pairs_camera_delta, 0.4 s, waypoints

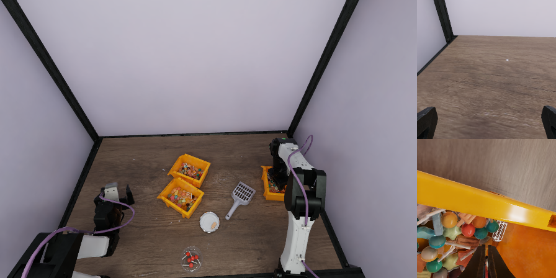R 330 226 901, 20 83 53, 23 48 -84, 2. L -393 217 838, -26 -55 79, 97 -15 21, 87. Camera 873, 1 -66 -75

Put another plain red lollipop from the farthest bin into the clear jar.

R: position x=-17 y=-56 z=-54 rotation rx=+8.0 ry=-0.1 rz=-1.3 grip=-2 | L: position x=+0 y=+0 z=+0 rotation rx=+0.0 ry=-0.1 rz=+0.0 grip=+1
